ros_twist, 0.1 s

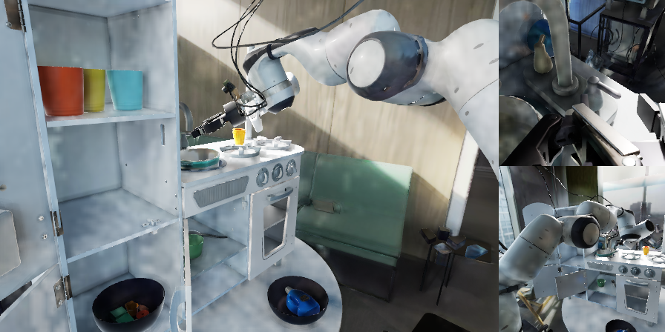R 863 -27 513, 54 70 -47, 78 -62 -1, 52. Camera 46 472 672, 72 -64 -27, -66 -75 4

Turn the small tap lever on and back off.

twist: {linear: {x: 0.000, y: 0.000, z: 0.000}, angular: {x: 0.00, y: 0.00, z: 0.00}}
gripper: {position: 0.052}
